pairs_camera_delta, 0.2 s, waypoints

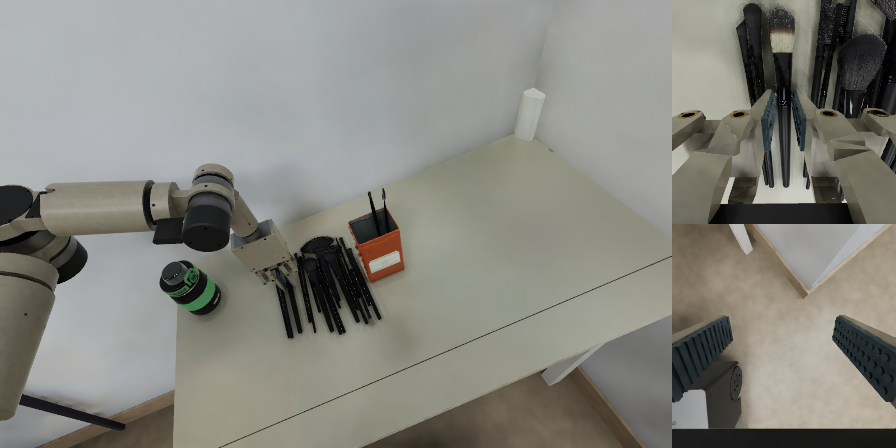R 642 529 486, 36 34 87, 90 14 -42, 76. L -108 129 707, 23 61 75, 93 -36 0, 14. Base. Head 25 53. Camera 607, -23 -62 -75

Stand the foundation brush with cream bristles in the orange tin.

R: rotation rx=-0.1 ry=+0.0 rz=+0.0 | L: position x=-1 y=+0 z=+2 rotation rx=-0.1 ry=+0.0 rz=+0.1 grip=+1 | base forward=+0 left=+0 turn_left=-0.1 | head pan=-0.1 tilt=-0.1
